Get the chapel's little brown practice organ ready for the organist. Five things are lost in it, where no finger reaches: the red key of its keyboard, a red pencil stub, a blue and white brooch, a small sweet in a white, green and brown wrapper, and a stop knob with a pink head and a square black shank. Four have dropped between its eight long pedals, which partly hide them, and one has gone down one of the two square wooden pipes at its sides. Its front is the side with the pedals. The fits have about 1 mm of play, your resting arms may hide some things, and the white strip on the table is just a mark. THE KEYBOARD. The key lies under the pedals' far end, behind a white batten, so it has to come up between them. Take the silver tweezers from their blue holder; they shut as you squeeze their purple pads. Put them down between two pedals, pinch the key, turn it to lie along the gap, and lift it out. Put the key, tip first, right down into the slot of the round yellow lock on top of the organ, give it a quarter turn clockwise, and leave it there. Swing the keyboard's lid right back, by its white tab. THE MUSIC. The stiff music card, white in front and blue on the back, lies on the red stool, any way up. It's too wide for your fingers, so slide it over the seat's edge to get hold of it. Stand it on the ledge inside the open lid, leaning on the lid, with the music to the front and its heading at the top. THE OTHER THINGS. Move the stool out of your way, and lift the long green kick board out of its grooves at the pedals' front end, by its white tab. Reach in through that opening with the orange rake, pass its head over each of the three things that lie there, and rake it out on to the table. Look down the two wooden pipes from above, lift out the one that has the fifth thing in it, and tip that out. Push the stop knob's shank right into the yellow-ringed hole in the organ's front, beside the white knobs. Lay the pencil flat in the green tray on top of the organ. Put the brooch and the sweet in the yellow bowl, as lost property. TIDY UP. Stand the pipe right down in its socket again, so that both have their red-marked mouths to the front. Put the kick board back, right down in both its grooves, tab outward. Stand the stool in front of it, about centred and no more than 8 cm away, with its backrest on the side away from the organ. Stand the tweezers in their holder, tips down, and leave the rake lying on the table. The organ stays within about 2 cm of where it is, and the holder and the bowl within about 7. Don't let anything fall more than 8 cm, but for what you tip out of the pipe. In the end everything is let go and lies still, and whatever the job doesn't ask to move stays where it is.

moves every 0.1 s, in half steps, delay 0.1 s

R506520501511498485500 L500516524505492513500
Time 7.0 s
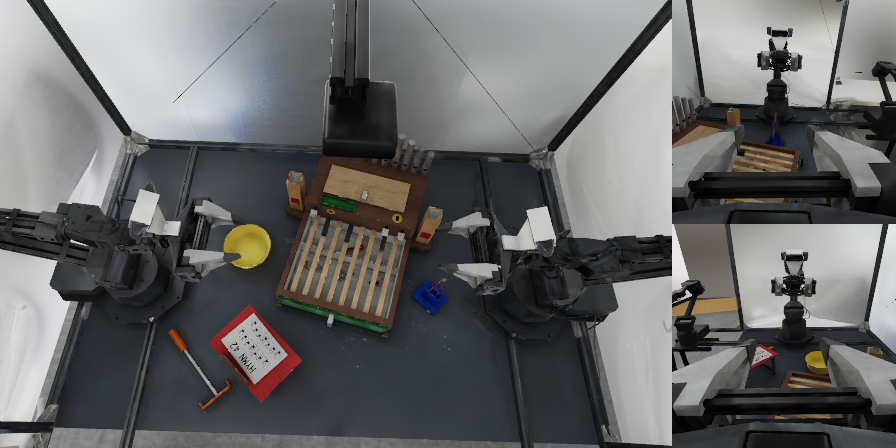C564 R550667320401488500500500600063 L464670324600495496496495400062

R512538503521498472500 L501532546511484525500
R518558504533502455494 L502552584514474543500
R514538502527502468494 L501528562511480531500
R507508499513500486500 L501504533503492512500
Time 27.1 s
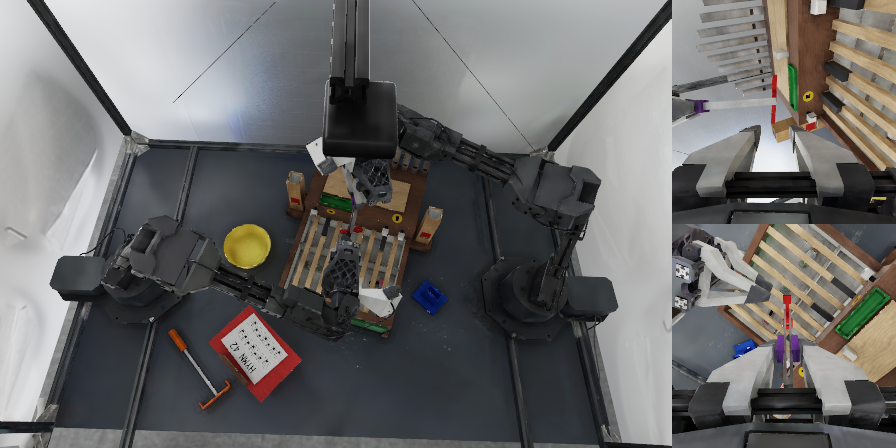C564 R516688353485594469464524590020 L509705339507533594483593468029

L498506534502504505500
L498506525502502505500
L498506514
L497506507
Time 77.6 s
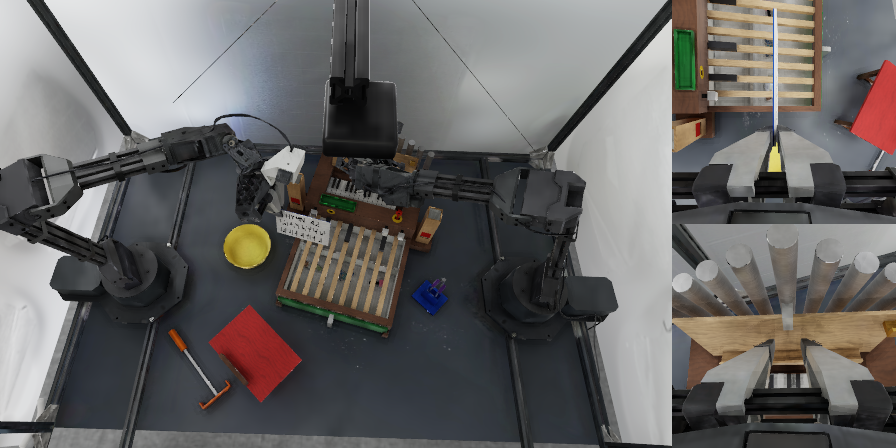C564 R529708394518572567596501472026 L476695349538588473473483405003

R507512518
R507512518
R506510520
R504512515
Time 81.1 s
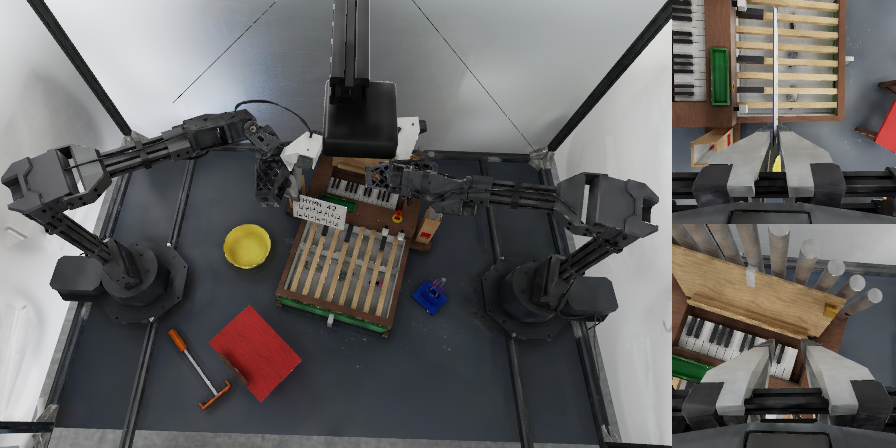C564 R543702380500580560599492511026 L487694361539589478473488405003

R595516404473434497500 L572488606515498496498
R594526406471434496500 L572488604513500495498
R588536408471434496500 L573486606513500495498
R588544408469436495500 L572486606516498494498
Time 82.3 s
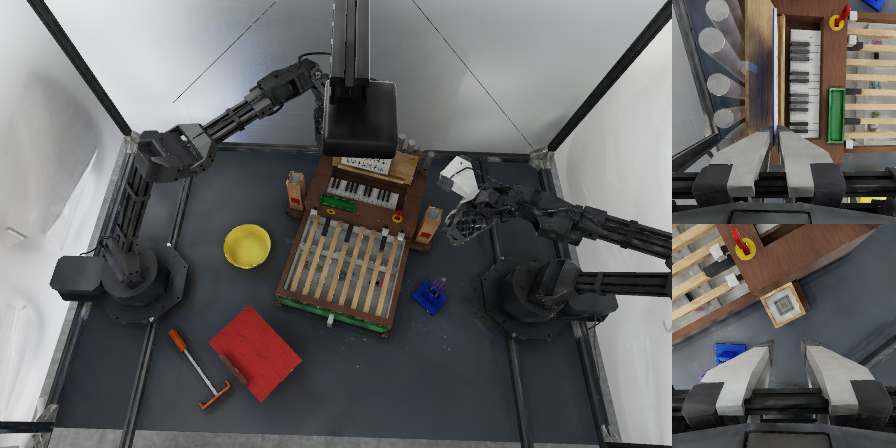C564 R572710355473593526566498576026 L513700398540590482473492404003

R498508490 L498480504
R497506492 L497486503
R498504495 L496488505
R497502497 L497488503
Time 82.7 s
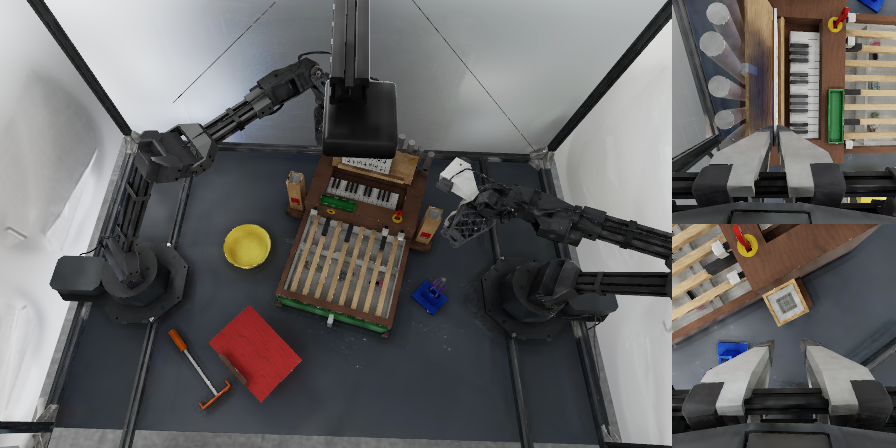C564 R572711354472593524566500576026 L513699398540590482473493404003

L499490502
L497490501
L499490497
L498492499
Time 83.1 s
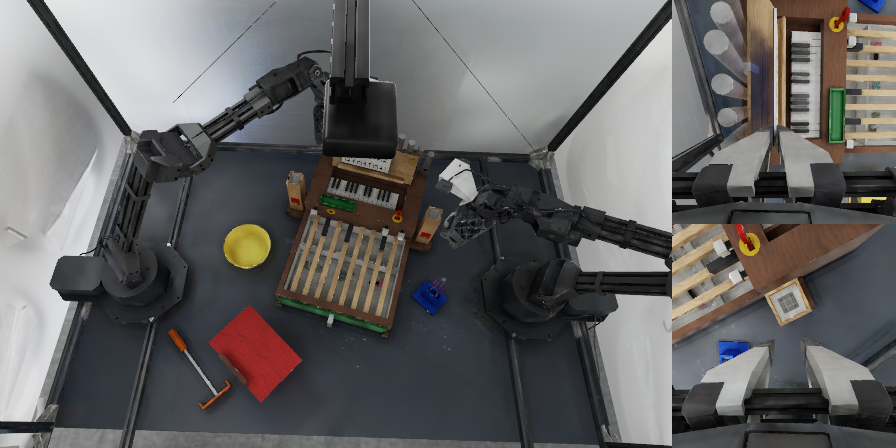C564 R571711353472593524565500576026 L513698399541589482473493404003

L498496499
hold
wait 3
L501514498
L501526498499500502498
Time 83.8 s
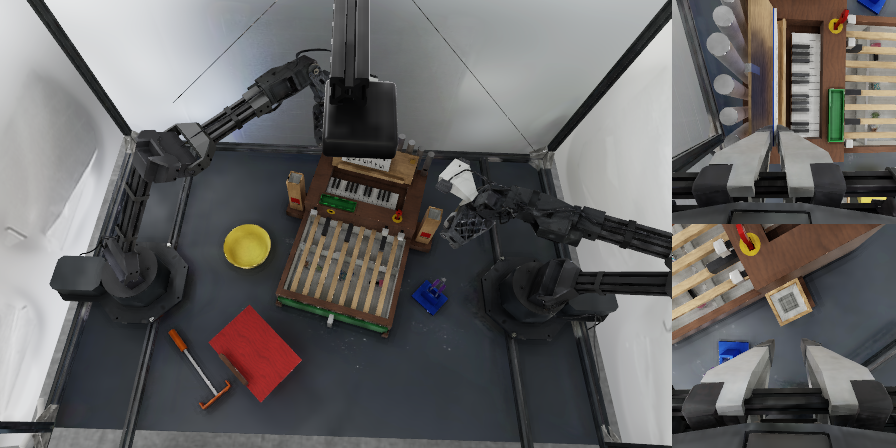C564 R571711353472593524565500576026 L512698399541589482473494404003

L502528501497498503498
L502526501494500504498
L502522501494500504498
L500522504494500504498
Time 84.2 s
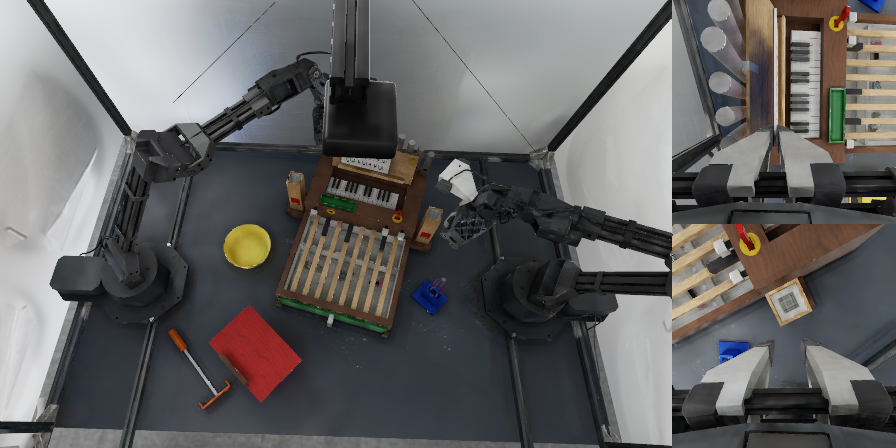C564 R571711353472593524565500576026 L512699398541589481473492404003

L505522504
L505520504
L505520502499498502514
L505520502499498502511
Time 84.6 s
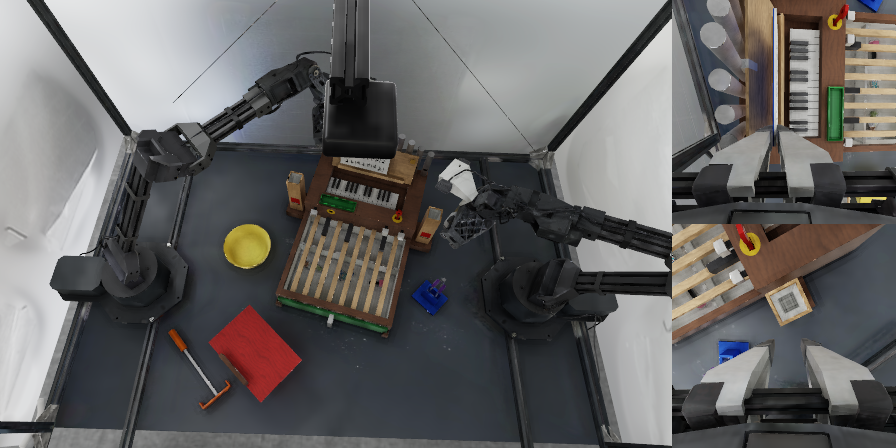C564 R571711353472593524565500576026 L512700399540589480473491404004

L504516502499498502508
L501516498
L501508498
L501506498
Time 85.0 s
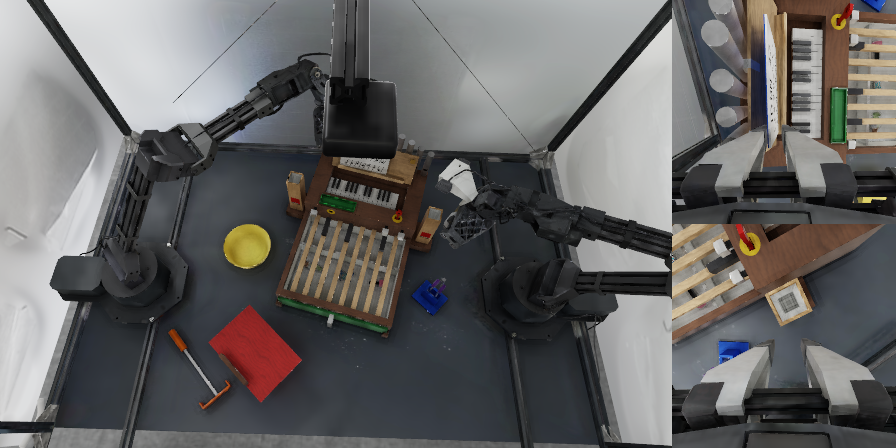C564 R571711353472593524565500576026 L512701399540589480473491404013

L493490501
L487476505
L478454510
L473434517
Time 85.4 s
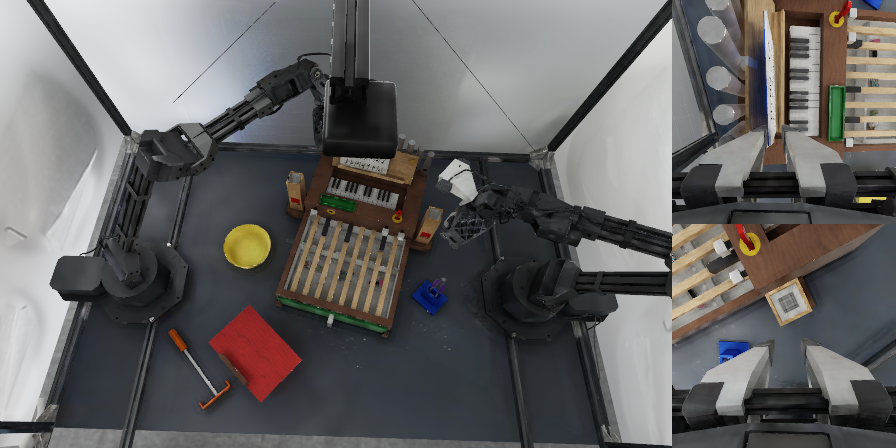C564 R571711353472593524565500576026 L511700399539590479473490404013

L444436508498498484510
L417442494496498470510
L391454479496498455511
L376466470493496447507
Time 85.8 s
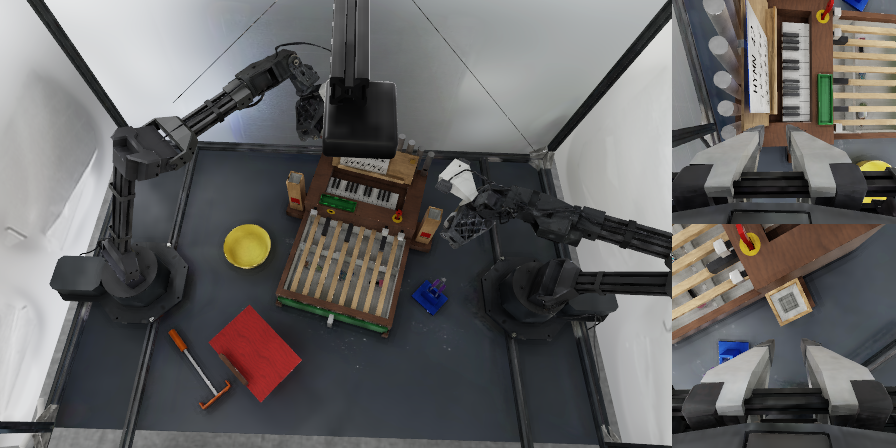C564 R571711353472593524565500576026 L501694399547585477472490405023

L373492462490494443509
L374506458486494442506
L384534460484492441509
L396554463483492440507
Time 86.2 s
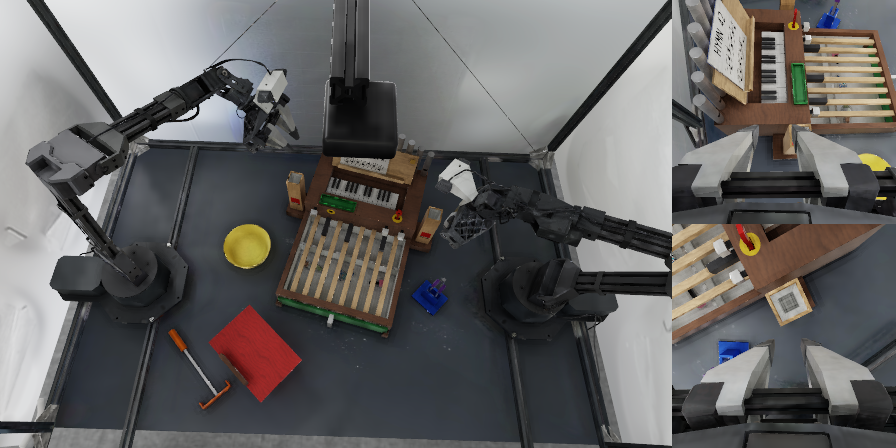C564 R571711353472593524565500576026 L479694393573563473469495405035

L427584472484494441509
L452604481483494440506
L477624488479494443508
L489630491478494445506
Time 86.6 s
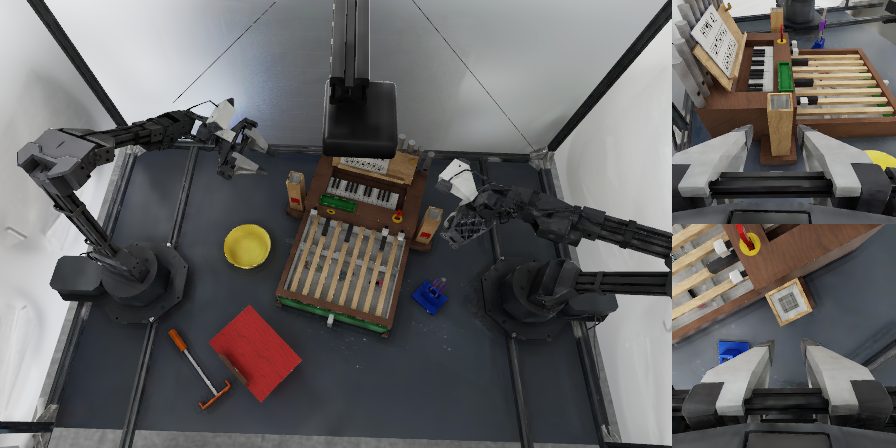C564 R571711353472593524565500576026 L466710389590532472470501405046

L506618492480496450507
L521606487482496457500
L541568481488498473500
L561536476493500486500
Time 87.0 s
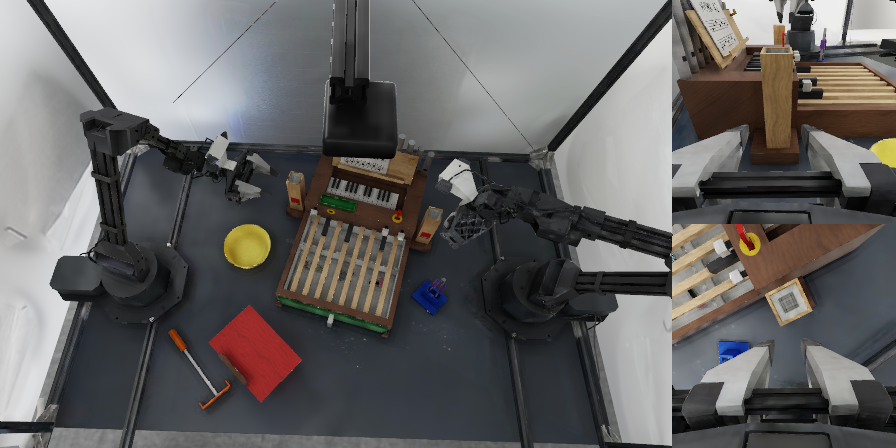C564 R571711353472593524565500576026 L468730388596505473473500404053

L548512480497502492500
L523504486
L505498498
hold
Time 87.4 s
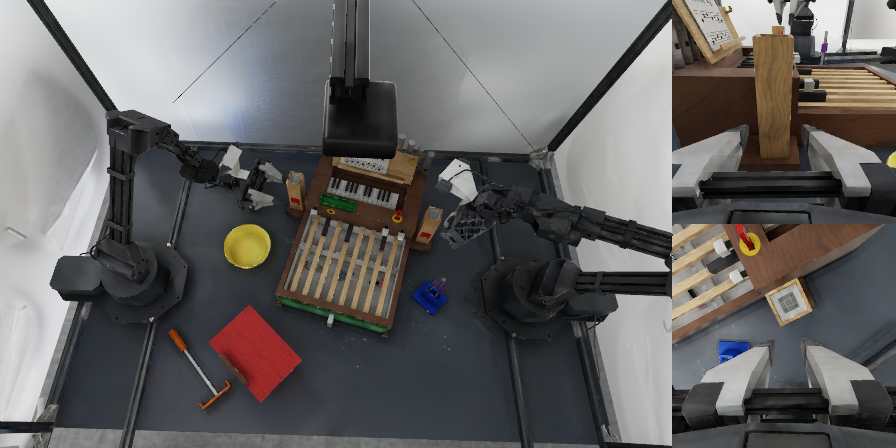C564 R571711353472593524565500576026 L474734385596501473473499404053

hold
hold
hold
hold
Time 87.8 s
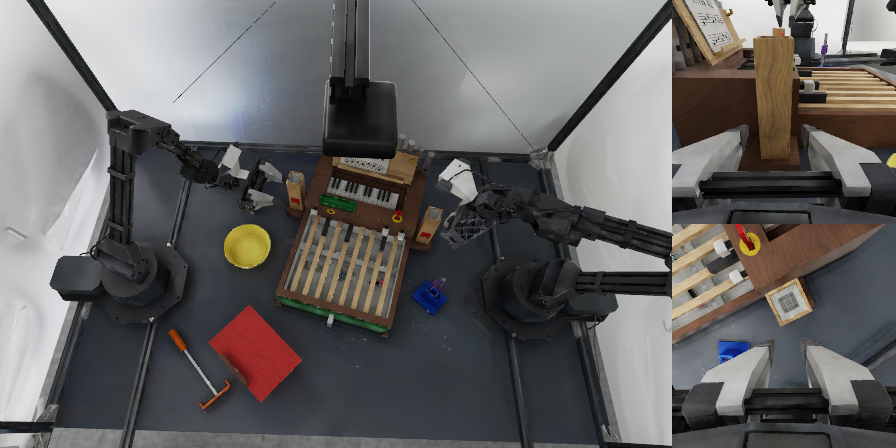C564 R571711353472593524565500576026 L474734385596500473473499404053

hold
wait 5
L515500496
L532498492
L543498486
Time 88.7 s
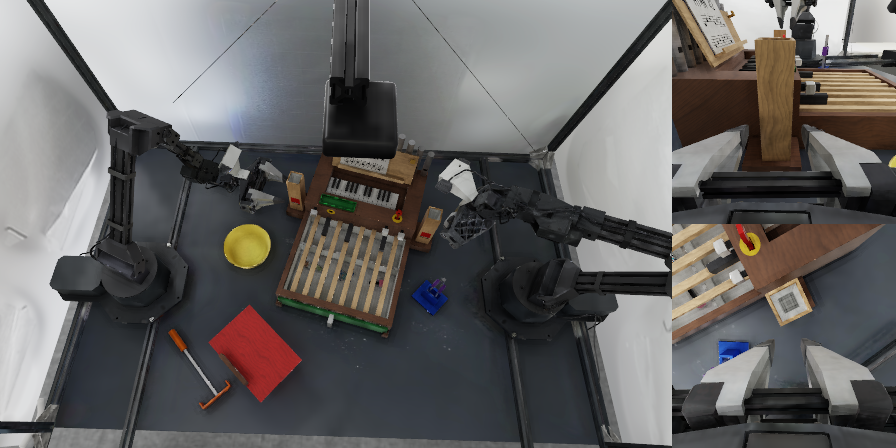C564 R571711353472593524565500576026 L475733385596499473473500404053

L545500483
L539500486
L533500490
L519502495
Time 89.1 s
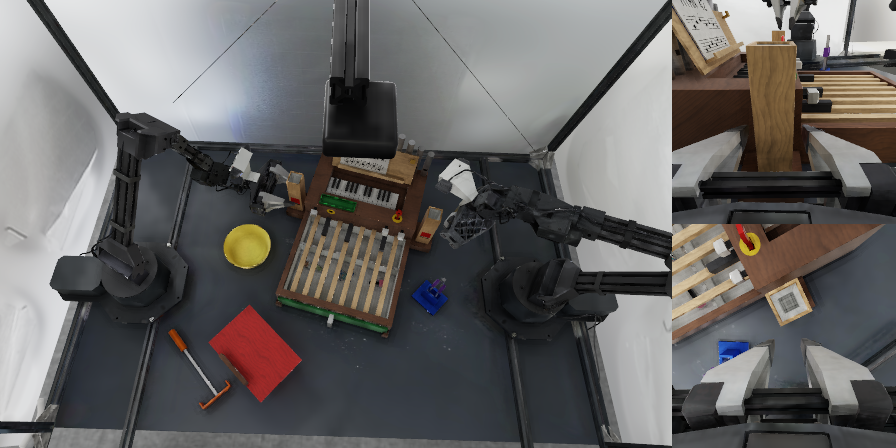C564 R571711353472593524565500576026 L482733383596499473473501404053

L510502498
hold
hold
L501500498499500502460
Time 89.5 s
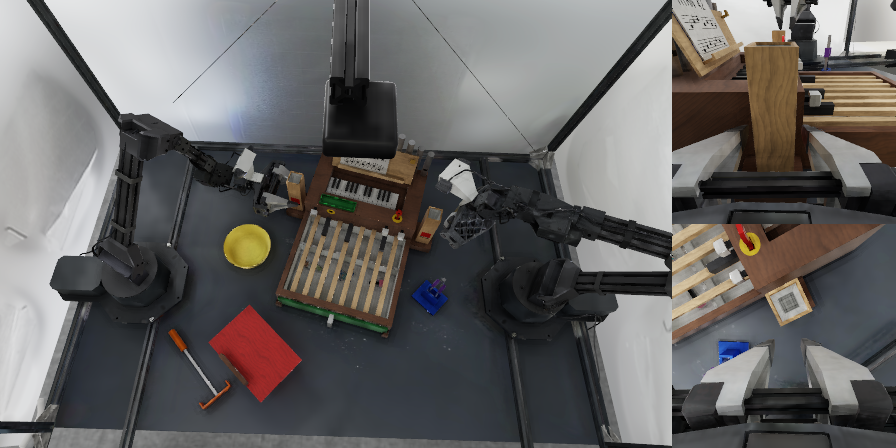C564 R571711353472593524565500576026 L484733382596499473473501404053

L502502496499500502460
L501500498500500500460
L501498498500502500467
L501498498500502500467
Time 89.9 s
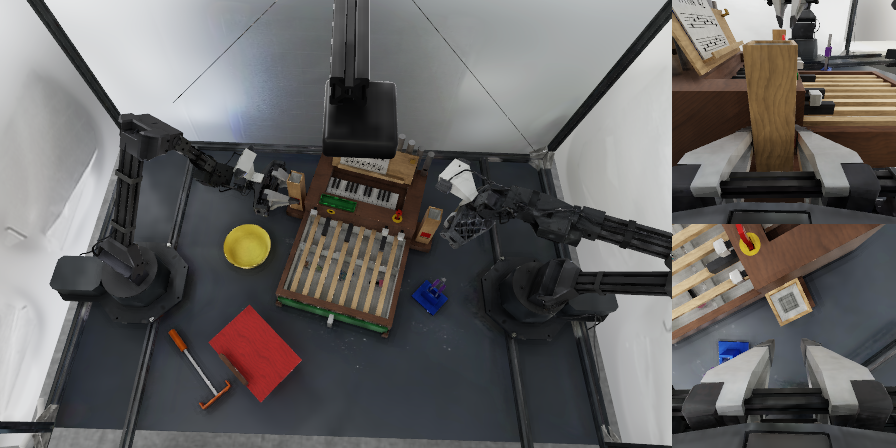C564 R571711353472593524565500576026 L484733382596500473473500404034

L501500498500502500467
hold
hold
hold
hold
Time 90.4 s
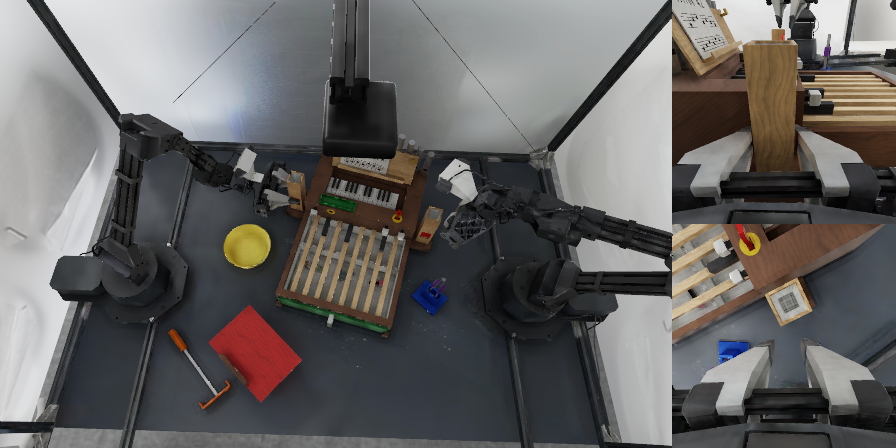C564 R571711353472593524565500576026 L484733382596500472472500404034

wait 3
L502486501
L502472501
L502454501
L499440502
L493424490507502499490
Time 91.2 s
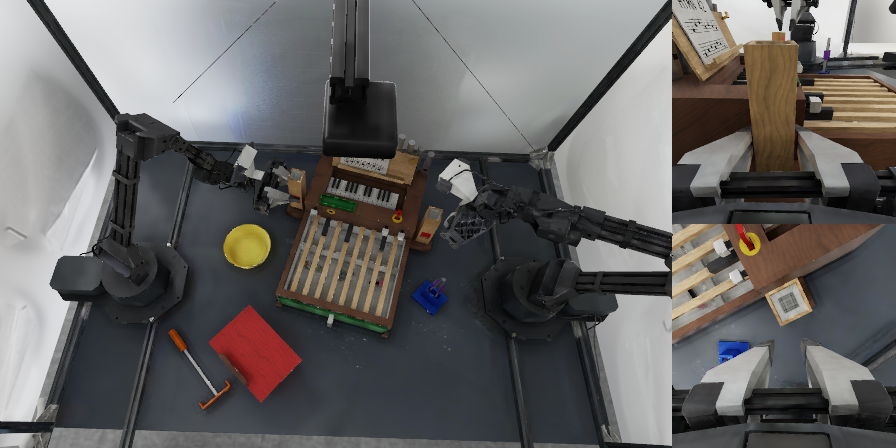C564 R571711353472593524565500576026 L484730383596500472472499404034

L487418481509504500490
L473412453522512501490
L463410429534520502490
L482426401540526502490
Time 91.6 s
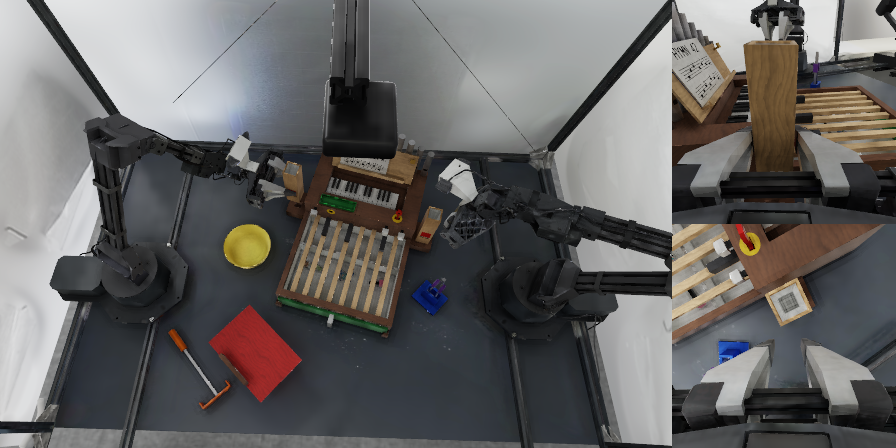C564 R571711353472593524565500576026 L483718380595501468468505405034

L508446383542528503490
L540472373542530503490
L557488374543530501490
L568502384541526501490
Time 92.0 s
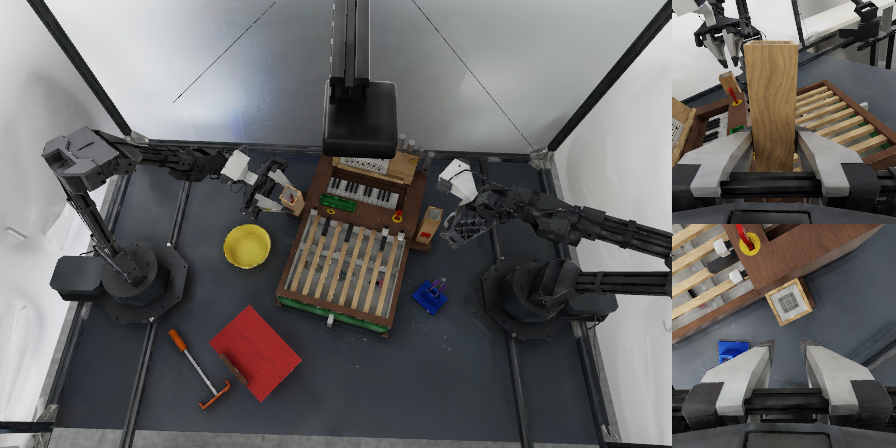C564 R571711353472593524565500576026 L485707359587514452450529418034

L574508391541526501490
L582508398542526499490
L586508404542524499490
L590514409540524498490
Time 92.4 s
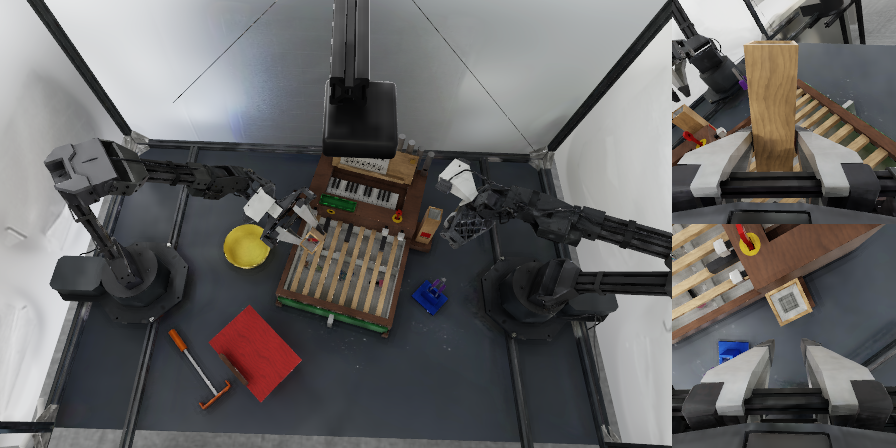C564 R571711353472593524565500576026 L498710338576529442436546438034

L594524410539524500490
L598528416541526501490
L597530418541526501490
L600530422541524501490
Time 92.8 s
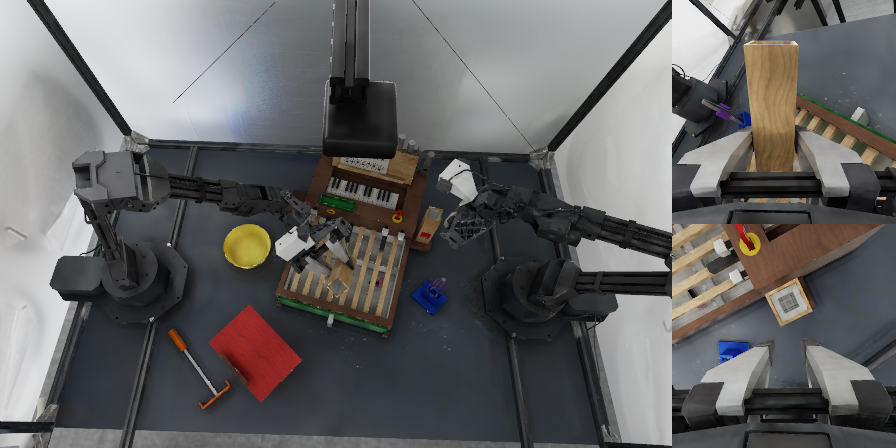C564 R571711353472593524565500576026 L514714322565544438427558464034

L602532422541524501490
L604530423540524498490
L604530423540526498490
L603526429543526497490
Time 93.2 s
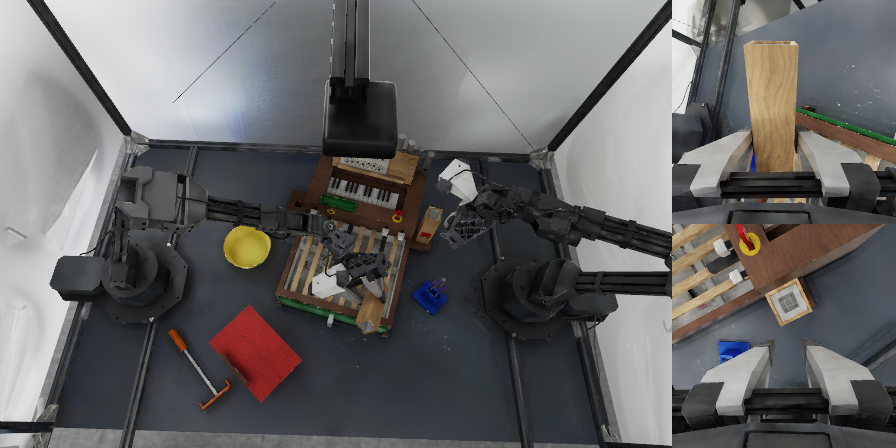C564 R571711353472593524565500576026 L531722307554560441422562492034

L600524430544524495490
L578510451548518486490
L555500474551510479490
L538488497551504472490
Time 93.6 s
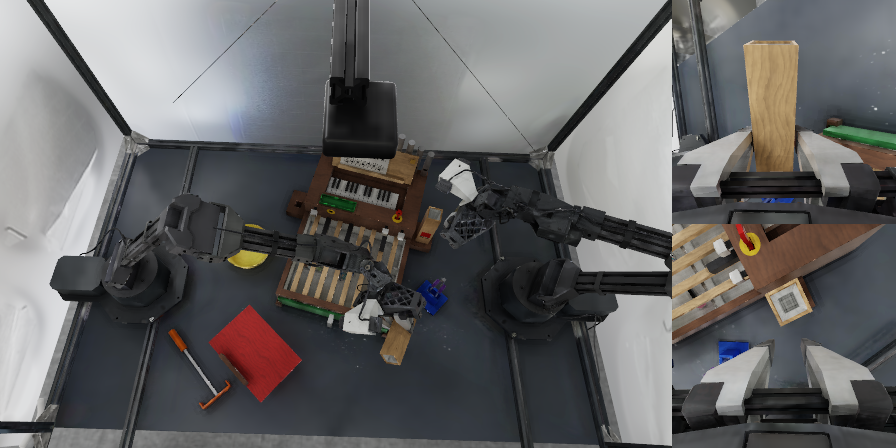C564 R571711353472593524565500576026 L545729295546574452423561520034

L528480510549498467490
L520476513550498465490
L511470509548498464490
L508460501549500463490
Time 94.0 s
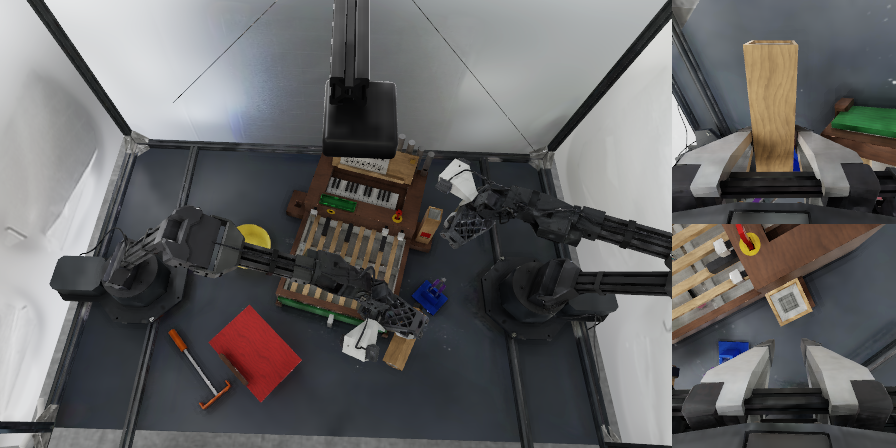C564 R571711353472593524565500576026 L548732295554579472431561539034

L507454499550500461490
L505458493552502462490
L502460490552504462490
L501460487550506465490
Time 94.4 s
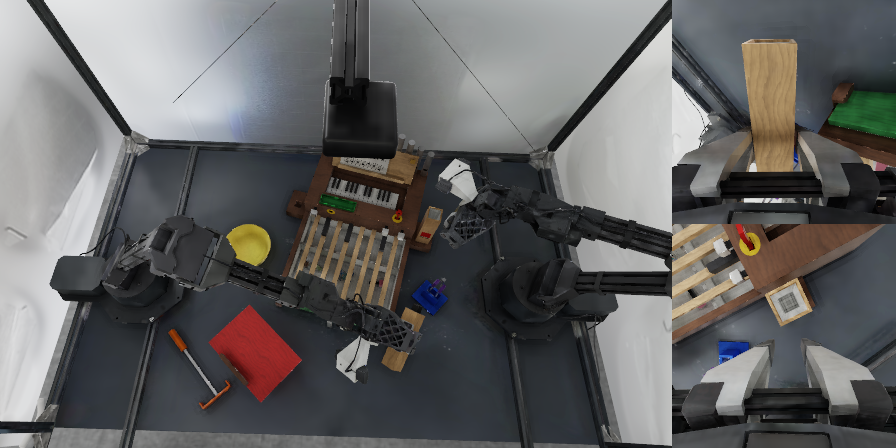C564 R571711353472593524565500576026 L547733295568573500440556557034

L504458486537508470490
L500466485541508472490
L499472488541506472490
L494480484545506472490
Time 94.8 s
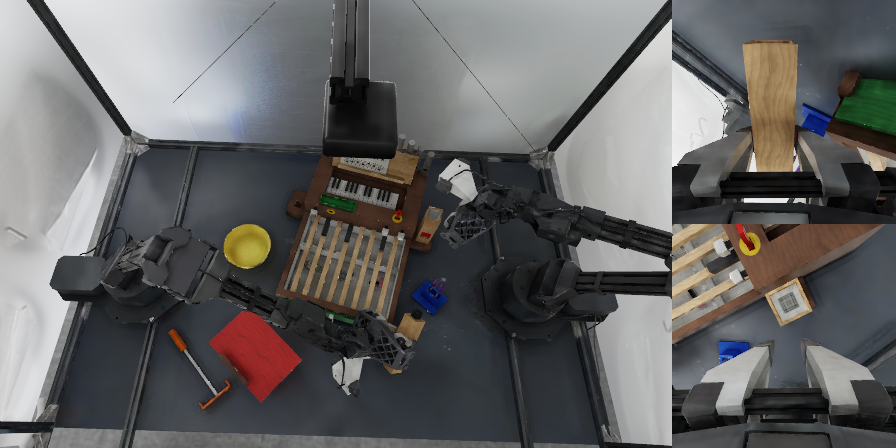C564 R571711353472593524565500576026 L547731293579560515449550570034

L496490485531506483490
L499494493517504492490
L501494503
L502492505
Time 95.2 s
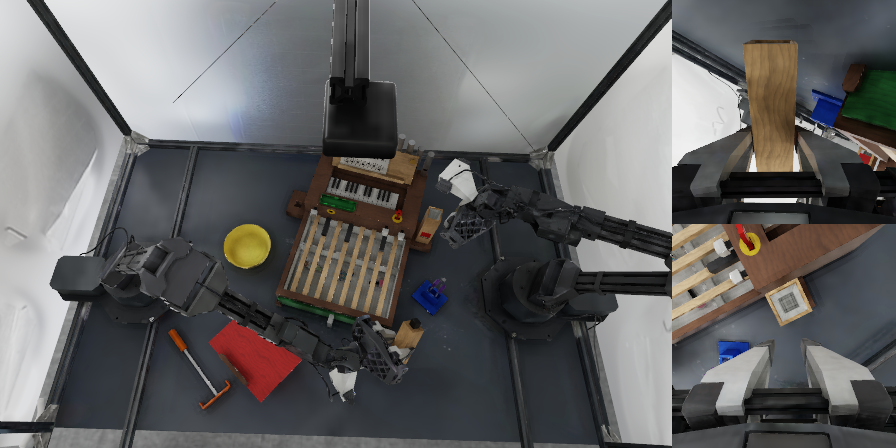C564 R571711353472593524565500576026 L546730290584550521455541579034

L501494507
L501494507
L502494505
L500494504
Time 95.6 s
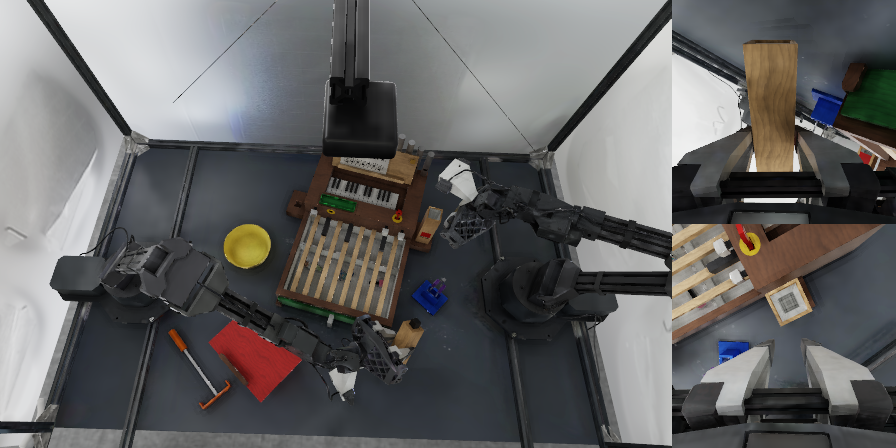C564 R571711353472593524565500576026 L546730290584550522455541580034

L503492508
L503492508
L501490503
L501492498
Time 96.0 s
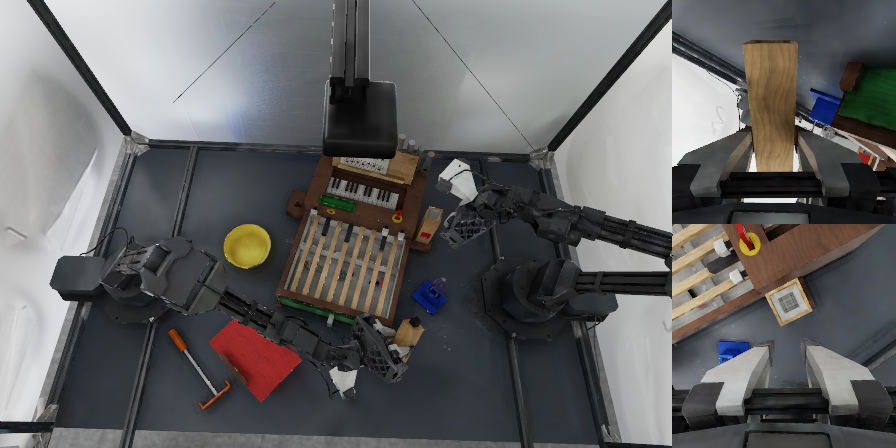C564 R571711353472593524565500576026 L546730291584550522455541579034

L499492497
L500492496
L500492496
L501492498
L501494498
hold
L501496498
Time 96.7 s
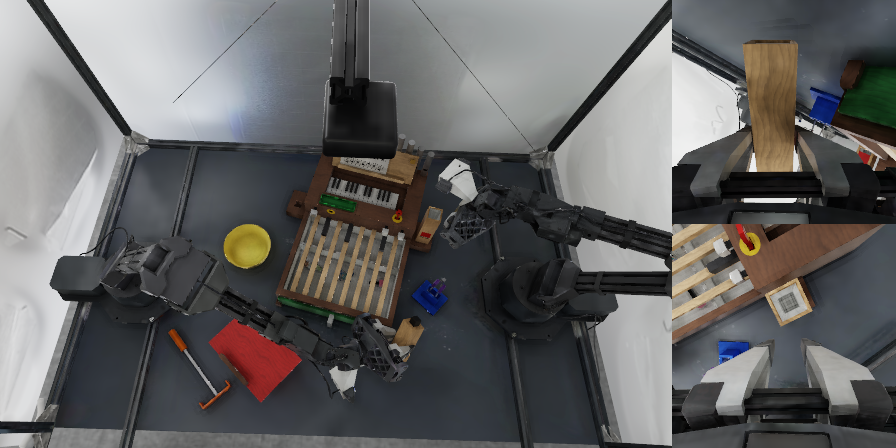C564 R571711353472593524565500576026 L546730291584550522455541579034

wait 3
L499494488512506492490
L495490481524512484490
L489490469534516478490
L484496458539518476490
L484500458540518478490
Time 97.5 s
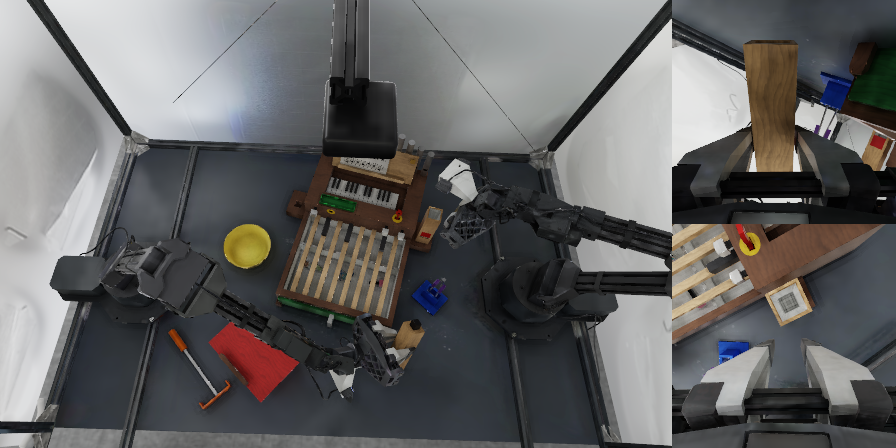C564 R571711353472593524565500576026 L546726289590537522464535586034

L485512460538518482490
L488526477526512492490
L493530490514506497490
L496530498507500503490
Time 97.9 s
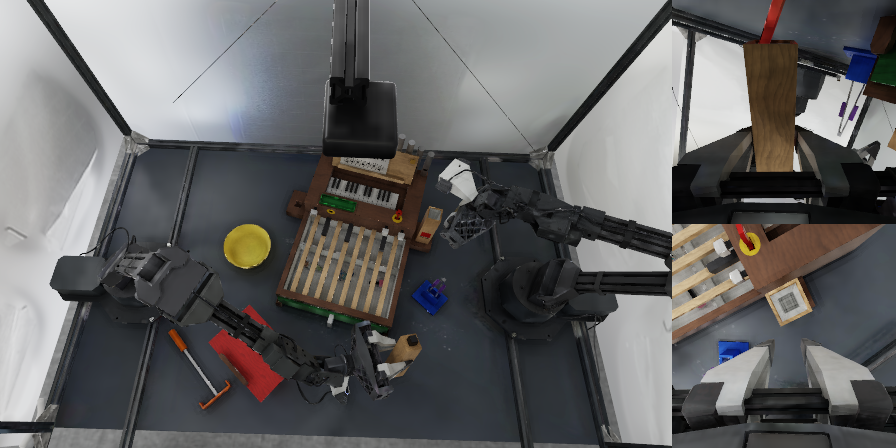C564 R571711353472593524565500576026 L545722283596522519475524594034

L496534500507500505490
L496532498505500504490
L496532498505500504490
L500514504499498506490
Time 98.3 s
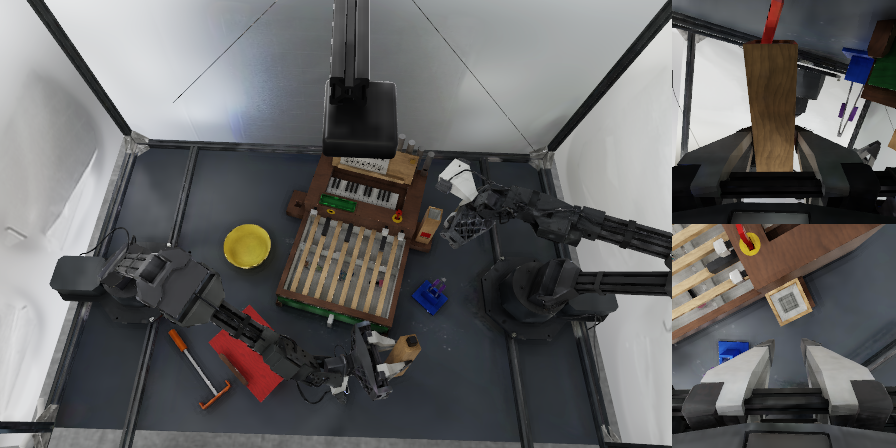C564 R571711353472593524565500576026 L544724283595522520475523594034

L504490511494498508490
L510472517490496509490
L516450524486494507490
L519434530483492504490
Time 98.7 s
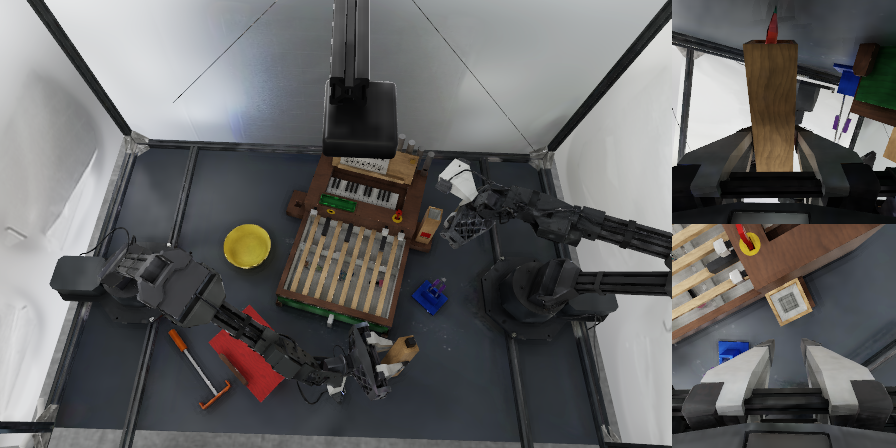C564 R571711353472593524565500576026 L544727284593530520473522594034

L521430531482490501490
L518444523488492497490
L514454513492496494490
L510462507496498494490
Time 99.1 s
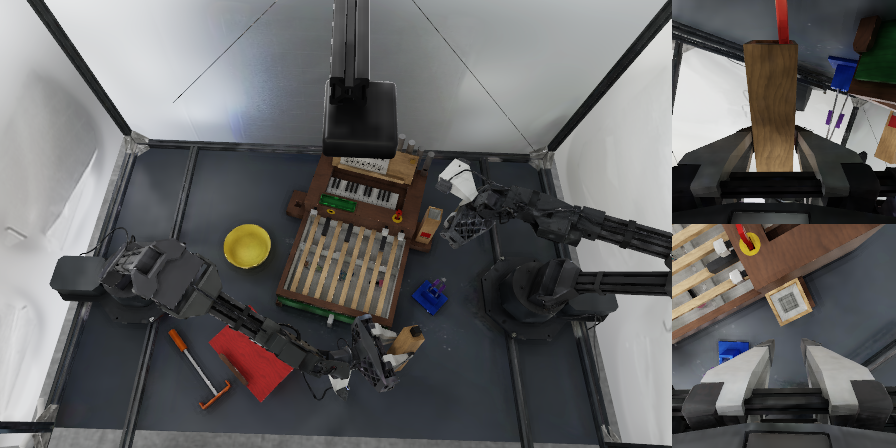C564 R571711353472593524565500576026 L545723287591535522468526591034

L510462507496498494490
L510462507496500494490
L510462507496500494490
L508470506496500494490
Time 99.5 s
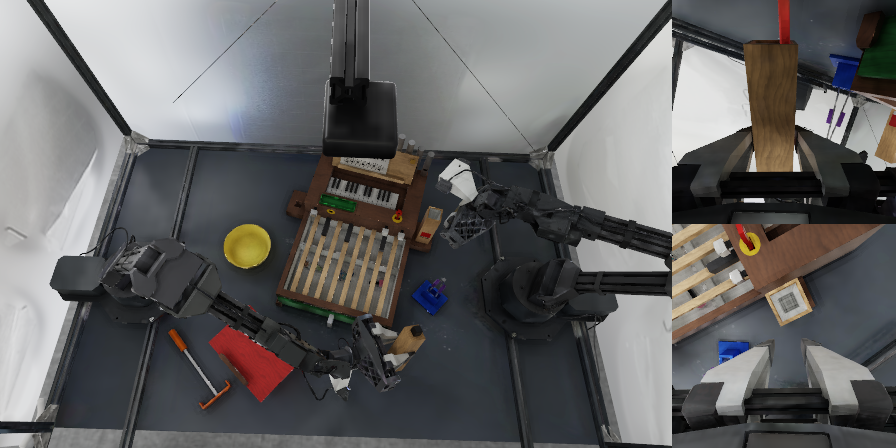C564 R571711353472593524565500576026 L546721287591534521469527591034

L505484504
L502492501
hold
L501496498
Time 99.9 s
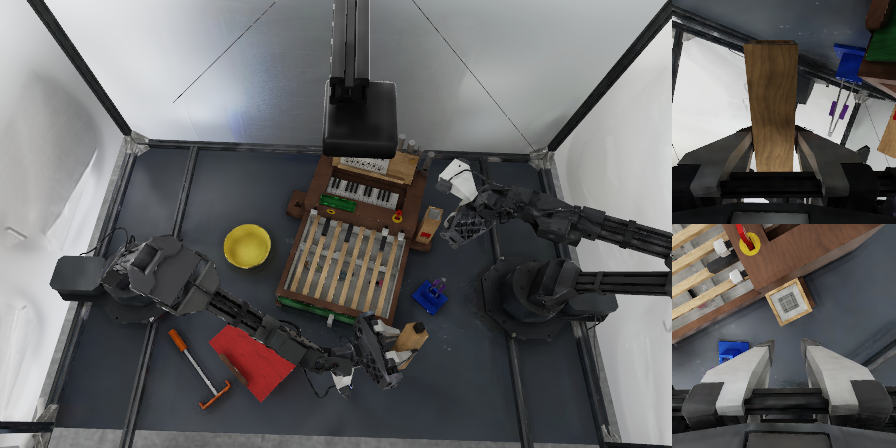C564 R571711353472593524565500576026 L547719288592533521469528591034

hold
hold
hold
L481492518495488507490
